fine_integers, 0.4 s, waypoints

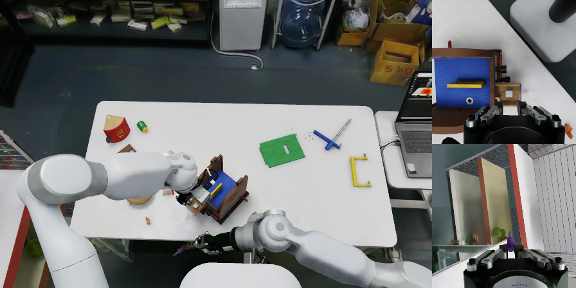R 269 109 233, -6 87 -49, 12 50 86, 11. L 450 100 135, 5 -4 -100, -76 65 -7, 23. Camera 48 -13 1338, 46 3 -89, 3 -100 -2
26850,10933,23336,-1114,-26195,-15173,1127,45038,10047,13470,-12985,28274,-960,2307

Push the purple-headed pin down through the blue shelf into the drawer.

28380,9979,21336,2433,-28374,-13457,0,44950,10054,13353,-13035,28246,-954,2178
